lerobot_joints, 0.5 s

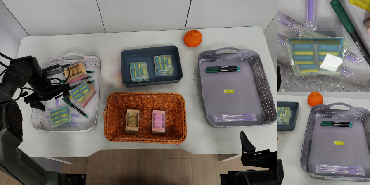R joints 5 0 -29 -2 62 0, 113 -302 281, 88 2 -48, 4 -100 3, 100. L joints 13 107 -69 0 64 -7, 304 362 92, -18 -4 -98, 31 -95 -2, 94. Camera -2 1 864, 40 4 -92, -3 -100 -6
{"right_j1.pos": 4.7, "right_j2.pos": -0.2, "right_j3.pos": -29.1, "right_j4.pos": -2.4, "right_j5.pos": 61.6, "right_j6.pos": -0.5, "right_grip.pos": 100, "left_j1.pos": 12.6, "left_j2.pos": 107.3, "left_j3.pos": -69.2, "left_j4.pos": 0.2, "left_j5.pos": 64.4, "left_j6.pos": -6.8, "left_grip.pos": 94}

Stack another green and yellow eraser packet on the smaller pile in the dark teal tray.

{"right_j1.pos": 4.7, "right_j2.pos": -0.2, "right_j3.pos": -29.1, "right_j4.pos": -2.4, "right_j5.pos": 61.6, "right_j6.pos": -0.5, "right_grip.pos": 100, "left_j1.pos": 16.0, "left_j2.pos": 107.5, "left_j3.pos": -68.5, "left_j4.pos": -1.2, "left_j5.pos": 65.6, "left_j6.pos": -4.7, "left_grip.pos": 94}
